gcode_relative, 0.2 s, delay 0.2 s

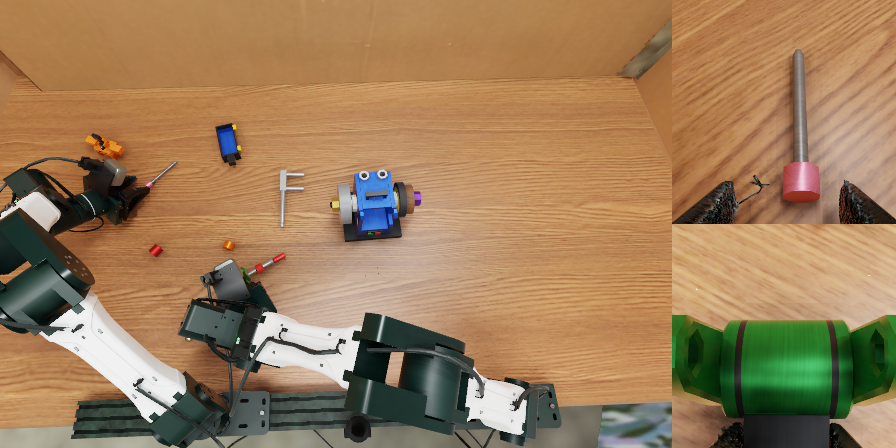R 216 218 18, 54 24 -80, 47 -88 6, 26. L 462 465 23, 66 -54 -53, -65 -76 -4, 37. Camera 62 39 785, 37 -2 -93, -3 -100 1

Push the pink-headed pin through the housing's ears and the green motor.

T1 G91 G1 X0.0 Y0.0 Z0.0 A0.0 B0.0 C0.0 S0.0
T2 G91 G1 X0.4 Y-0.3 Z-1.1 A0.0 B0.0 C-0.3 S36.9
